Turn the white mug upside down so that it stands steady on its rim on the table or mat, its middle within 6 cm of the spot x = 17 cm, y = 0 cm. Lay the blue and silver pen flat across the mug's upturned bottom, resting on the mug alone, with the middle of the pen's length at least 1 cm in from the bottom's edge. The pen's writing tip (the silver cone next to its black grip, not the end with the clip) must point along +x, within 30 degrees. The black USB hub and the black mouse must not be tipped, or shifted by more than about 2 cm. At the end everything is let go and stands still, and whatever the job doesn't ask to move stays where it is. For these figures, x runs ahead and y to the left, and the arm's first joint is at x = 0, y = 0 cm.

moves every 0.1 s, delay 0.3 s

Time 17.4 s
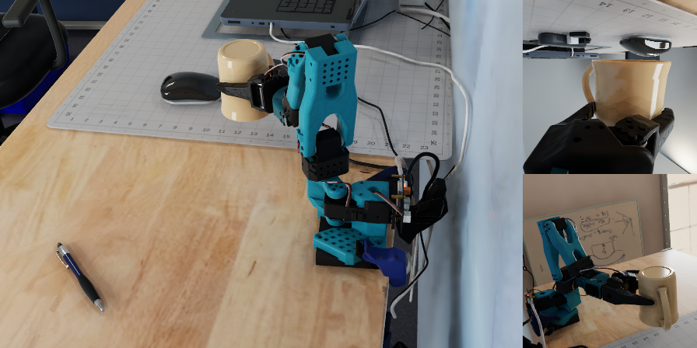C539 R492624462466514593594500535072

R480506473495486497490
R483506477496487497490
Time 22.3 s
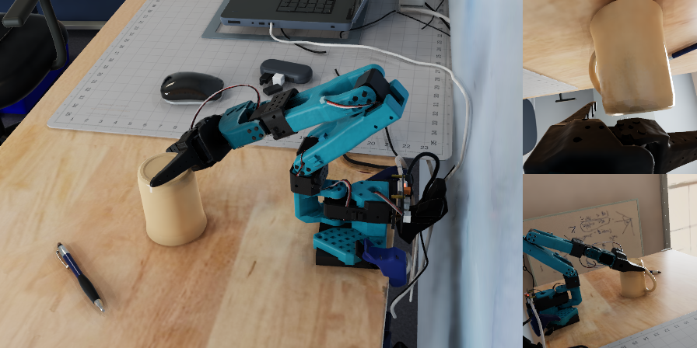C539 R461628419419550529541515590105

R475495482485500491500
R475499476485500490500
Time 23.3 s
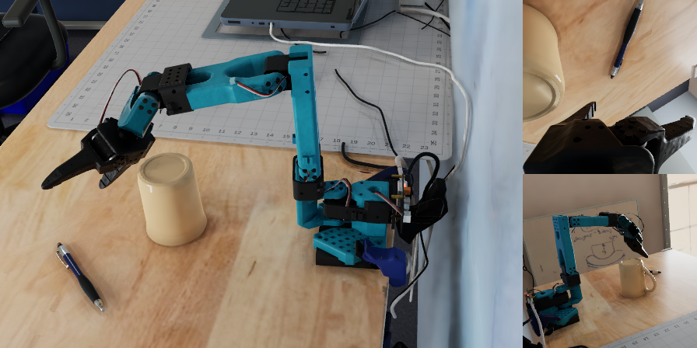C539 R442627402442581502556538573090

R493512483496503493475
R495515486496504492478
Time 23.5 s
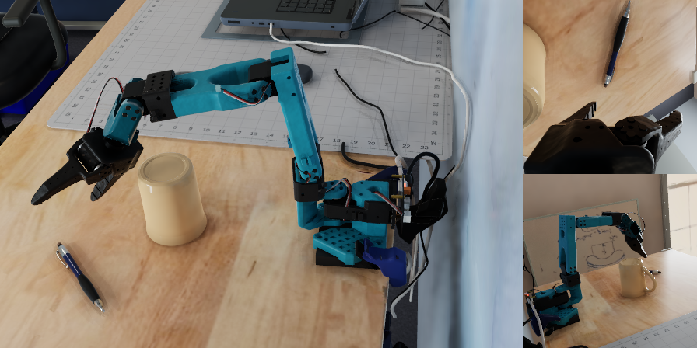C539 R440628398447585499560538570080

R496515487497504492486
R496510489498503495500
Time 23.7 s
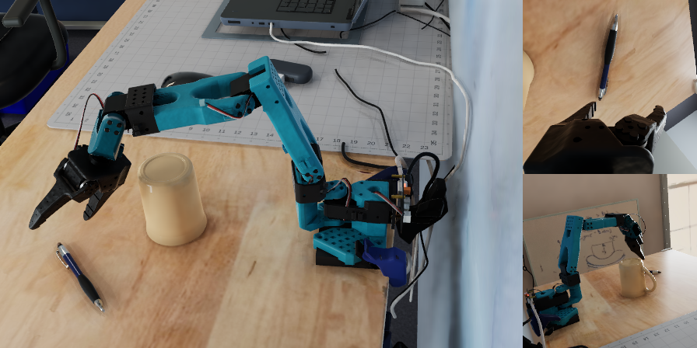C539 R438632394454589496564536568064

R498509492499502496488
R499509495499503496488
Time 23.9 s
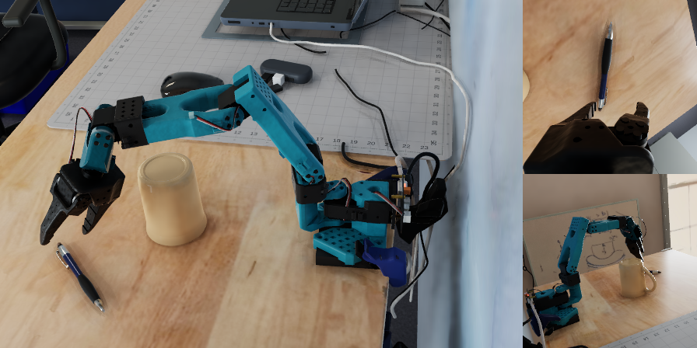C539 R437636391461592496570533563044

R499509496499503496492
R499507495499502497500
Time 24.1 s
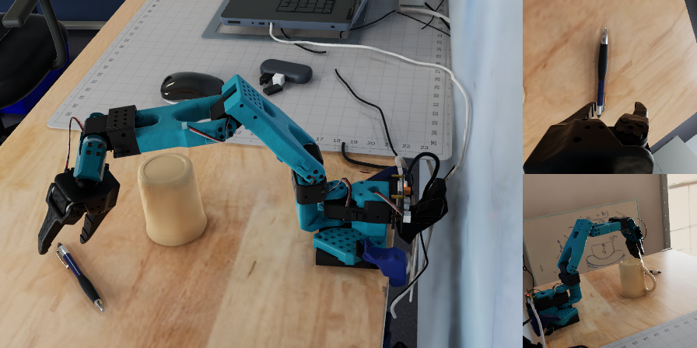C539 R436637389464593495573531561041

R499507496499502497500
R500508495499502497500
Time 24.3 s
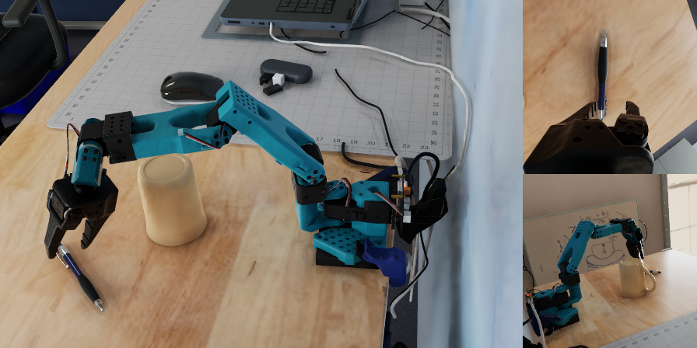C539 R436639389467594495575530559033

R500506496499502497500
R500503496
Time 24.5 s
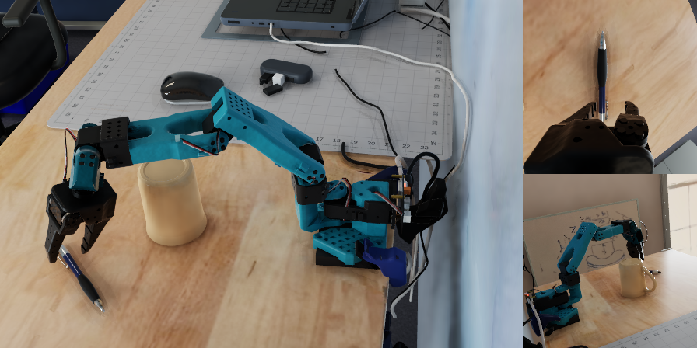C539 R436640388468595496577529557032

R499501497
R500501497
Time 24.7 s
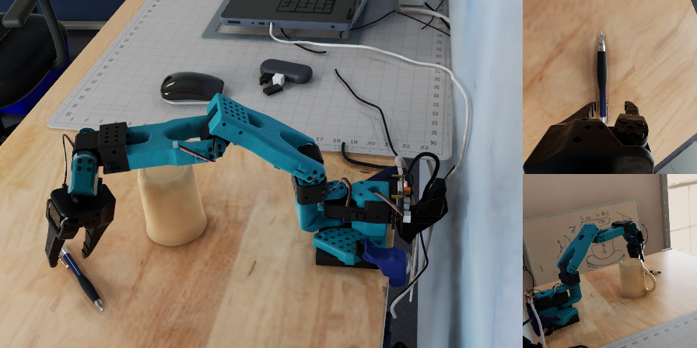C539 R436642388470595496579527555032

R501501497
R501501497
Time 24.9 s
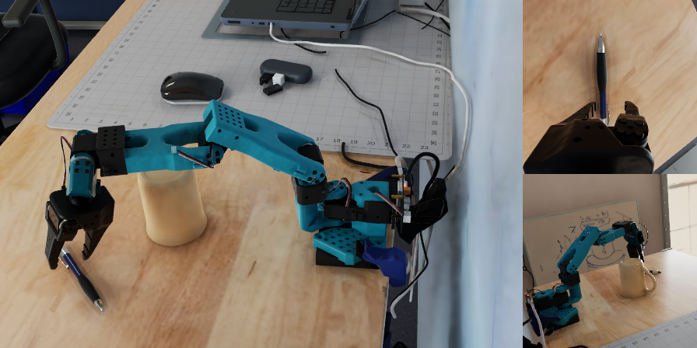C539 R436642388472596496580526554032

hold
hold
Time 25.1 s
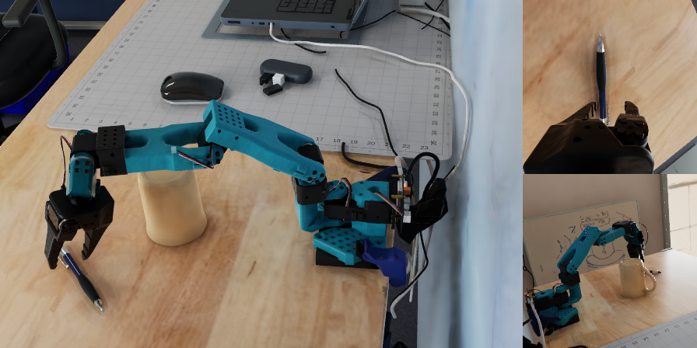C539 R436642388471596496580526554032

hold
R501507500500499499500
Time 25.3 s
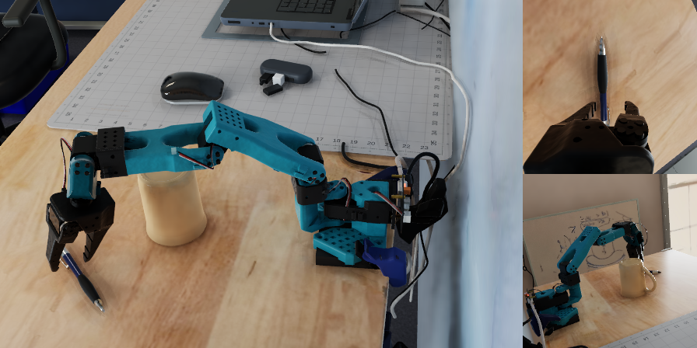C539 R436643387473596496580525555032

R503515500501499497500
R502514500
R500514499
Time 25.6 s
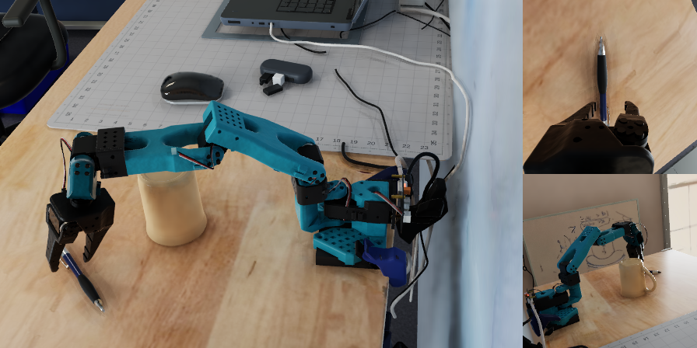C539 R436643387472596496580525555032

R497508498500500502486
R494502496499500505486
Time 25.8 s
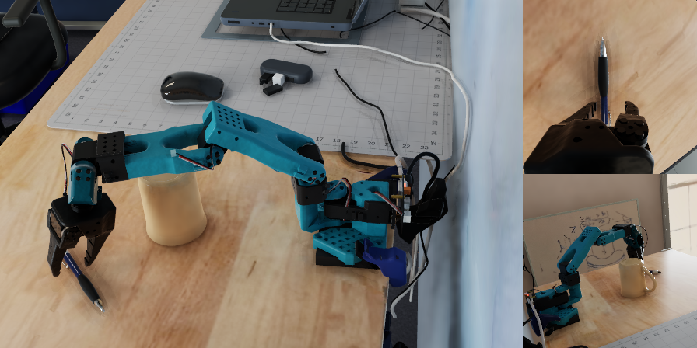C539 R436645387473596496580524555032

R498503498500500501472
R501502499500500500479
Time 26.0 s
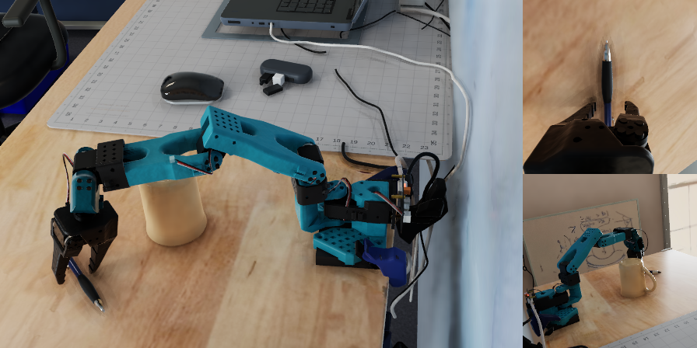C539 R436648387474596496580524555030

R501503500500500499490
R502503501500500498492
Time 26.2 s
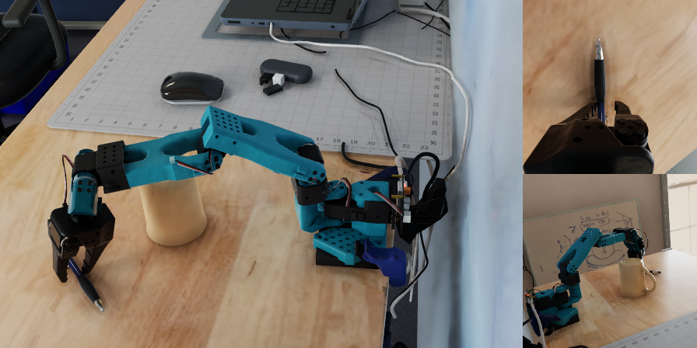C539 R435648386470595495579527555020

R502503500500500499492
R502503500500500499492
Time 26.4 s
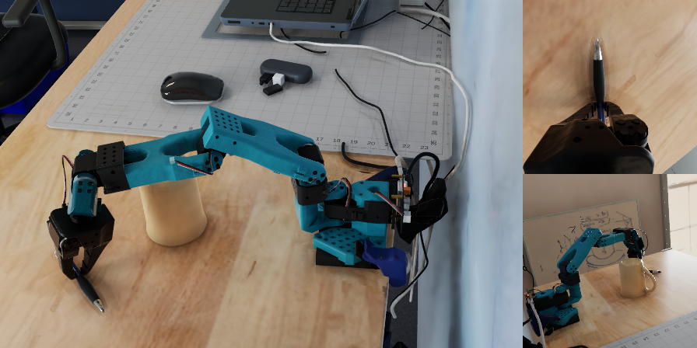C539 R435648386469595495579528555008

R502493500
R501484500
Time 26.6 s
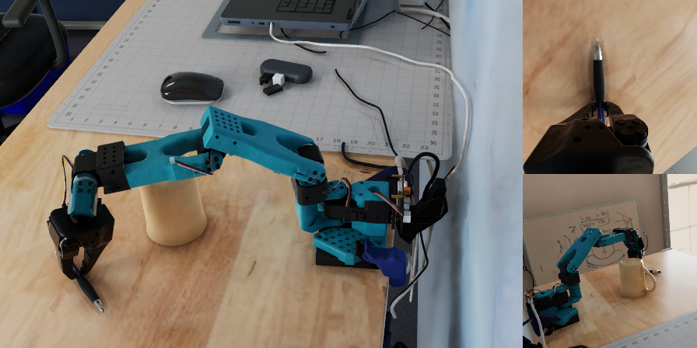C539 R435648386469595495579528555008

R498470499499500504492
R496459499499500509492
